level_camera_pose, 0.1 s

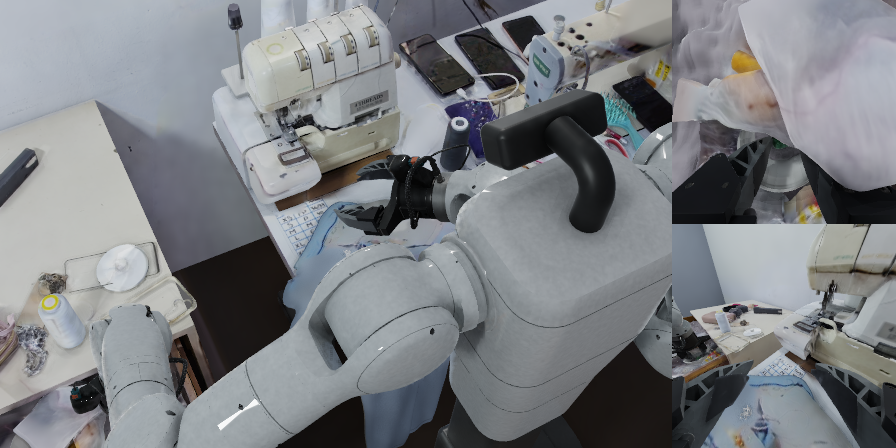R 28 1057 809, -84 40 36, 39 0 92, 78. L -357 1310 526, -26 96 -11, -42 -1 91, 30. Camera 1178, 0 81 58, 100 0 0
R507764452416540536539500592078 L411828382474596489458499591030

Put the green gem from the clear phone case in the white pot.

R507764452416540536539500592079 L410833381474596488458500591000
